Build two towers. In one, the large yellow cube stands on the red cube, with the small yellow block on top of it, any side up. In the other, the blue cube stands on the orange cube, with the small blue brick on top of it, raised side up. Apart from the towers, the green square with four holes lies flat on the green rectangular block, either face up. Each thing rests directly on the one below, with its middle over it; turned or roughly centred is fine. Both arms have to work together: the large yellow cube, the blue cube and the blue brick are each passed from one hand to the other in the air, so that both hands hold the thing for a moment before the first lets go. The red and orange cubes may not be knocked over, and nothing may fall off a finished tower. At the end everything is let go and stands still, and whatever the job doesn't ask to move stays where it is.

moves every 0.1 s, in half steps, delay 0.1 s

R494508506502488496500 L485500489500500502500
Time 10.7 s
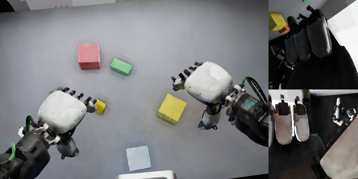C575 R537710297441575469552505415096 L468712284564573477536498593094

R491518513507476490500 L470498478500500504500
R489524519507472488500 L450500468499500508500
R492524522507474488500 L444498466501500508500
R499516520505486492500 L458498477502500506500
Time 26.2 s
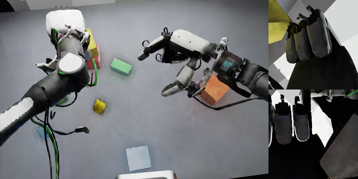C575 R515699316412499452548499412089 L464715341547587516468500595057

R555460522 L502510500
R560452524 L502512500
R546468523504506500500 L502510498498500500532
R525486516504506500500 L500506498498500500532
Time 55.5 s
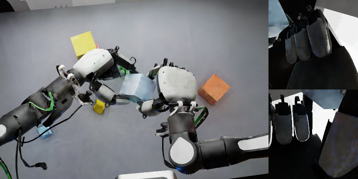C575 R509706305418549530466500406055 L499707310594500465535500594064

L498500500500502500515
R532502504495502488490 L469500512502500502509
R562504509490502477490 L444498522502500500507
R579500516490504473490 L436500523508502507505
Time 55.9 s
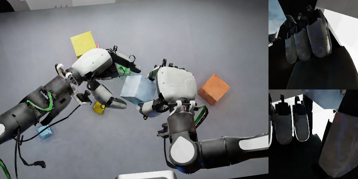C575 R511708305421555527467499405055 L497707310593499464536501593080

R583496518492506473490 L440506520513506515505
R565498515493504479490 L461502511511506513500
R563500511493502479490 L468504502515508515500
R569502511492502475490 L468506494517512515500
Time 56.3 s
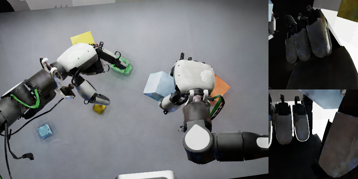C575 R525708307433570524466500406055 L487708313591509460540498592082

R565500513491504479490 L471506492515512515500
R565500515493506479490 L467508490515510515496
R571502515492504475490 L463512485517512517500
R565502515493504479490 L467510484513510515500
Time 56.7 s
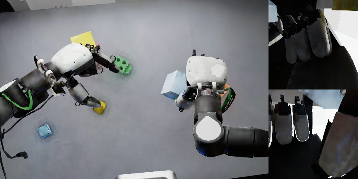C575 R537709308446582519466500406055 L482710311586523455547493588082

R567500515493506479490 L465512481513510515500
R573502513490504475490 L464514477515514517500
R563502513491504479490 L468514478513512515500
R565502515493504479490 L466514477513512515493
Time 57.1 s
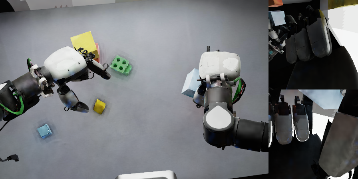C575 R549710310461591514465499406055 L475713308579537452555490583082

R571504513492504475490 L462516473515514517493
R565504513492506477490 L466514475513512515495
R539500509497504490490 L462514473515512517494
R514500505 L454520469518516521495
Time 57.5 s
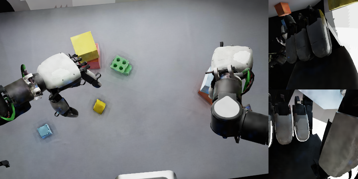C575 R560711312475596510464500407055 L468716305571551450562489577076

R506500500 L447524462518518523492
L445524462518518523494
L445524460520518524492
L445522460520518524494
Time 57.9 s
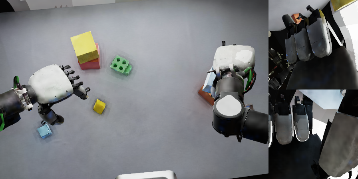C575 R561711312475596510464500407055 L458721299555568452573489568069

L447522458516518523492
L449522460516516523495
L468514472509510515500
L474512472507510513500
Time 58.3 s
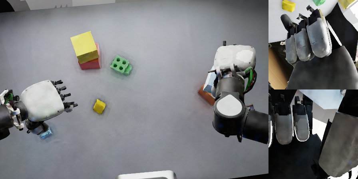C575 R562711312475596510464500407055 L448726293538582457581493558062

L474512476511512513500
L470514474511510513500
L481508481505506508500
L487506483504506506500
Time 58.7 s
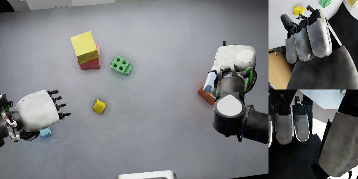C575 R562711312475596510464500407055 L442728289528588462585496553062

L487506487506506506500
L487508485504506506500
L489506485504506506500
L491504489506506506500
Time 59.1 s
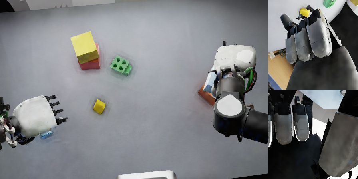C575 R562711312475596510464500407055 L439729288522591464587498550062

L491504487504506504500
L491504487504504504500
L493504489
L499502492
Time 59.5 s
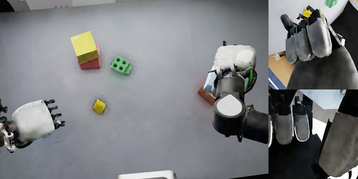C575 R562711312475596510464500407055 L437730286518593467588500547062

L502500496
L502498498
L504498498
L502498498
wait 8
R500514502 L500516500
R500526504 L498528500
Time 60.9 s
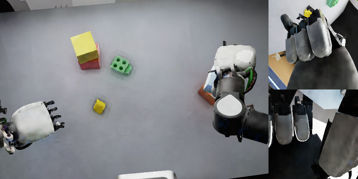C575 R562711313475596510463500407055 L437730286518593467588500547062

R502524504 L498530500500502500500
R498516504 L498528498
R498510504 L500524500
R498508502 L500522500
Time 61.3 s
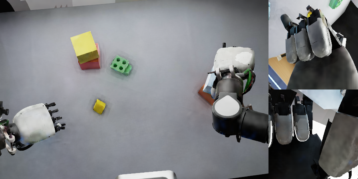C575 R562715313475596510463500407055 L436735286517593467589500546062

R498508500 L500520500
R498506502 L500516502
R498504502500500500534 L500516502498500500486
R498502502500500500534 L500516500500500500486
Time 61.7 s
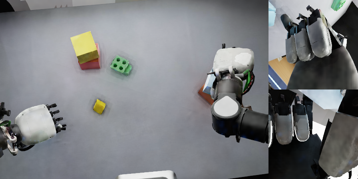C575 R562716313475596510463500407056 L436738286517593467589500546060

R498502502500500500526 L500512500500500500489
R498502502500500500515 L500510498498500500460
R498502500500500500509 L500506502500500500461
R498500500500500500506 L500504502500500500473
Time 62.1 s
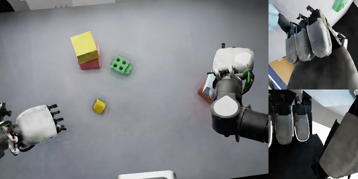C575 R562716313475596510463500407078 L436739286517593467589500546032

R498500500500498500505 L500504500500500500485
L500504500500500500485
L500504500500498500485
hold
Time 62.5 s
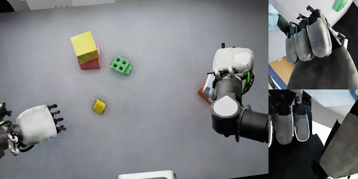C575 R562716313475596510463500407080 L436739286517593467589500546027

hold
hold
hold
R504470498 L502474500
R510440497 L504444500500500496490
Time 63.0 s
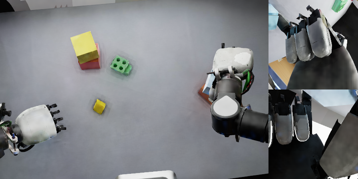C575 R562716313475596509463499407080 L436739286518593467588500547027

R506438498499500508500 L526434506507500490490
R504454496497500514500 L545438515513500485490
R502468496493498516500 L559450510511500481490
R494474498493494518500 L568456507507500480490
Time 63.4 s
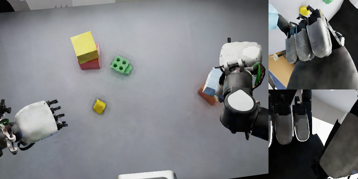C575 R563706312471596506465495406080 L442730287524593471588492547027

R486480499492492522500 L568458509507500484490
R484486499492492522500 L567458511509500485490
R482486499494490522496 L567460511509500485490
R480488499494490522500 L570462509507500484490
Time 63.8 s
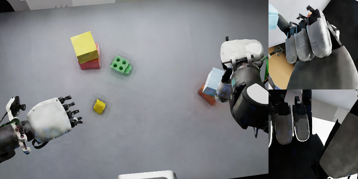C575 R560703311459591497473485405080 L455722289534591475587480546027

R480488499494490522500 L569462511507500486490
R478488498497488520500 L570462509507500486490
R478488498497486520500 L572462509507500484490
R476490498497486520500 L574462509507500484490
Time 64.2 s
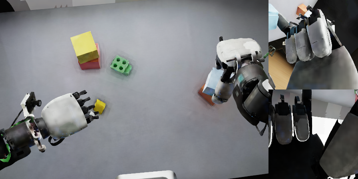C575 R555701310448585489484478404080 L467716291542589480584470545027

R474490500499488520494 L574464507507500484490
R474490498499486520494 L576464508507500484490
R472490498499486520500 L574464505507500486490
R470490498499486520494 L576462506507502484490
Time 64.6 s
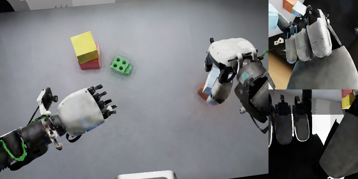C575 R549700308439577481498474403076 L480709294550585486581460544027

R470490498499484518495 L576462506505502484490
R468490498499484518500 L576462506505502484490
R460490497500482524495 L548476502505502490490
R450490494502480526495 L522490496502502494490
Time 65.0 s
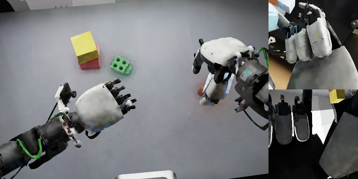C575 R542698307432568472513473405072 L493702295557581489577451542027

R440488492504480530493 L504498498
R436488491504480530494
R429490489506480533493
R427492489506484533495
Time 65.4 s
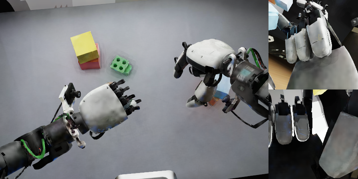C575 R531696304424554463531479407065 L494702295558581489576450541027

R452496492503490520500
R452498492503490520494
R442496492502490526495
R456500493501492520500
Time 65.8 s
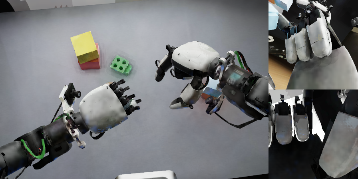C575 R520695303419541457541487410059 L495702295558581489576450541027

R459500491501492520500
R460502493499494520500
R462504495499494520500
R470502496499494514500
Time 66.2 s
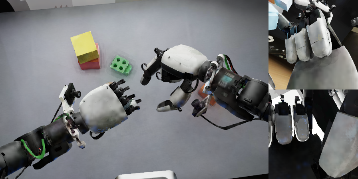C575 R512695301417529453547493412058 L495702295558580489576450541027

R476504496501498512500
R480504499499500512500
R480504497497500512500
R482504497499500510500
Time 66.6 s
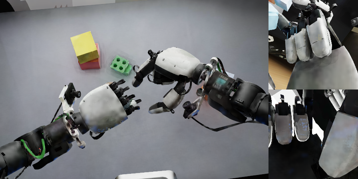C575 R508695300415521452549497413058 L495702295558580489576450541027

R484504497499500510500
R484504497499500510500
R484504499499500510500
R490504499500500506500
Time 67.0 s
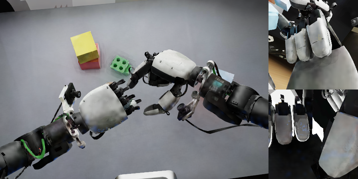C575 R505696299414515452549499413058 L495702295558580489576450541027

R496502500
hold
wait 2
R486508495
R475516490
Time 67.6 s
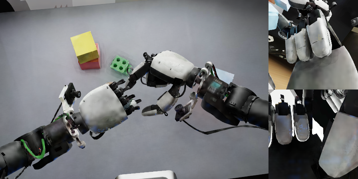C575 R504696299413514452548500412058 L495702295558580489576450541027

R469518482
R477512484
R483508487
R485508491
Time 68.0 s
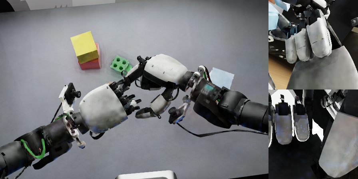C575 R500699298413514453548500412058 L495702295558580489576450541027

R483508489
R483508489
R487506489
R489506489500500502489
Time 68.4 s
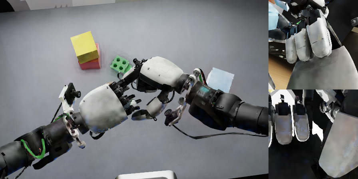C575 R498701297413514453548500412058 L495702295558580489576450541027

R487506491500500500489
R489506491498500500460
R491502491498498502460
R496500494500498502471
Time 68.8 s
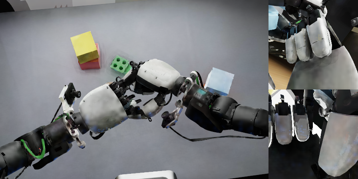C575 R496702296413514453547500412033 L495702295558580489576450541027

R498500498500500500484
R498502498500500500484
R498500496500498500484
R498500496
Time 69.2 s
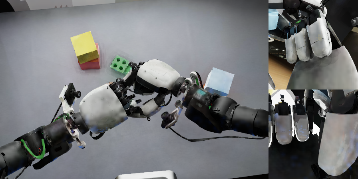C575 R496702296413514453547501412028 L495702295558580489576450541027

hold
hold
hold
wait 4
L500500500500500500526
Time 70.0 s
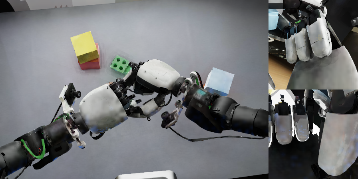C575 R496702296413514453548501412028 L495702295558580489576450541027

L500500500498500500526
L498500498498500500520
L498498498500500500513
L479476490502500500509
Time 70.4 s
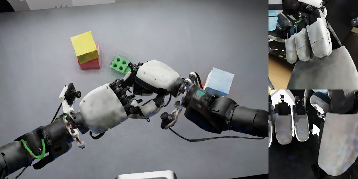C575 R496702295413514452548501412028 L495702295559580489576450541040

L461456479500500500506
L465462487502498502505
R520478507 L470474498506508506505
R537454513 L476484496505520510505
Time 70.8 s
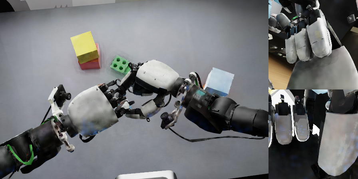C575 R496701295413514452549500413028 L490696292558580487577451540043

R535460517 L480488505505512510500
R545462521 L478500520507510511506
R551460516 L487512517505518512506
R557456520 L488516521505518512505
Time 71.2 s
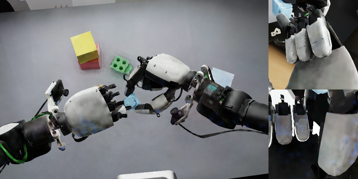C575 R502694296414513451550500413028 L487696291550585482585456529044

R566458529502506502490 L494518526505520510506
R570464529500506504490 L494524526505524510506
R562472527500506504490 L496524524505520510506
R568478531500508506490 L498524524505518510507
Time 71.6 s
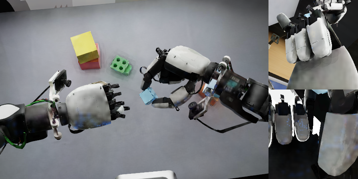C575 R512686299413509451549499413028 L485700294540589478592463515046

R572478529497508512490 L498524522503520510507
R578482530495508512490 L498526524503522510506
R580490532495508514490 L498528526505524510507
R582496530497506514490 L500532528505524512507
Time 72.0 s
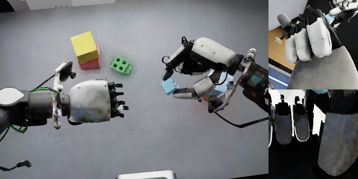C575 R524682303411499454546499411028 L484705298529592475595470501048

R570504525497504510490 L502528524503520510506
R568510525497504512490 L502532526503524510507
R570514525495506516490 L500538528503530514507
R572530523493504514490 L500544534505532516508
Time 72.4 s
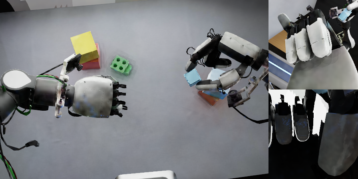C575 R538682308410487458542500409028 L483711302516595473596479484051

R569540521493504514490 L503542536505532514507
R541528515497502508490 L504526522501520508506
R537536511500500504490 L505522518501518508506
R541540513499500508490 L501524518503520510506
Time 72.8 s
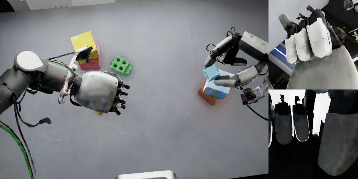C575 R549688311410478462540499408028 L482718306503597474593488467054

R547552515 L499528520503520512505
R525536508 L505516512502512506505
R516530505 L505512510500510504500
R516528505 L501512510502512504500
